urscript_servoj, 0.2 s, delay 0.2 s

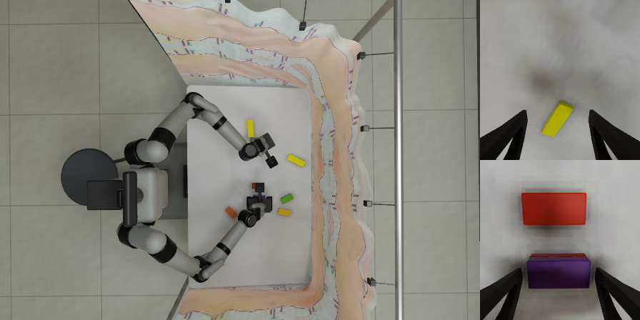R joints -41 31 -64 -89 -6 38 -51, 445 -56 29, 0 24 -97, 100 1 0, 71. L joints -38 41 -50 -106 -18 75 -68, 449 195 107, 0 0 -100, -86 -50 0, 59. Camera 373 119 1991, -1 1 -100, 100 0 -1
servoj([-0.7079, 0.5419, -1.1141, -1.5603, -0.0968, 0.6702, -0.8965]) # right
rq_move(55) # right
servoj([-0.6621, 0.7159, -0.8789, -1.8477, -0.3100, 1.3067, -1.1862]) # left
rq_move(87) # left

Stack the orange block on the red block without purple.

servoj([-0.7274, 0.5575, -1.1222, -1.5884, -0.0909, 0.6861, -0.9082]) # right
rq_move(46) # right
